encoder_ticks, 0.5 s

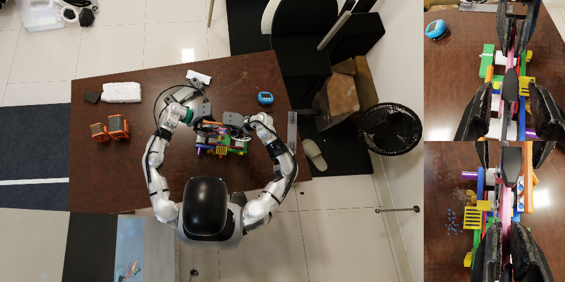R joints -82 -52 50 17 33 35 70, 342 -67 179, 8 66 -75, 99 -14 -1, 8. L joints -100 40 -79 49 -58 11 -78, 351 0 202, -9 -81 -58, -99 12 -1, 41. Camera 1 -12 1078, 31 2 -95, 1 -100 -1
1118,1456,2614,2247,2428,2443,2849,8,916,2500,1153,2610,1389,2172,1159,41

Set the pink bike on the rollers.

1119,1461,2617,2248,2427,2450,2848,0,912,2497,1148,2612,1391,2170,1159,40
